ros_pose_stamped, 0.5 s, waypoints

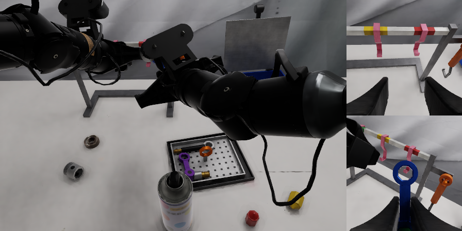R 410 17 232, 86 37 -34, 45 -88 18, 12. L 464 127 235, 80 -18 -58, -14 -98 10, 40. Camera 16 -12 480, 73 4 -68, 1 -100 -5
right_pose: {position: {x: 0.4099, y: 0.0169, z: 0.2316}, orientation: {x: -0.781, y: -0.242, z: -0.573, w: 0.062}}
right_gripper: {position: 0.0117}
left_pose: {position: {x: 0.4641, y: 0.1266, z: 0.2349}, orientation: {x: 0.887, y: -0.039, z: 0.454, w: 0.079}}
left_gripper: {position: 0.0403}

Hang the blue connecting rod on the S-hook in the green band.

right_pose: {position: {x: 0.4238, y: 0.0088, z: 0.1746}, orientation: {x: -0.757, y: -0.186, z: -0.625, w: -0.054}}
right_gripper: {position: 0.0004}
left_pose: {position: {x: 0.4474, y: 0.0835, z: 0.2322}, orientation: {x: 0.932, y: 0.088, z: 0.336, w: 0.105}}
left_gripper: {position: 0.0457}
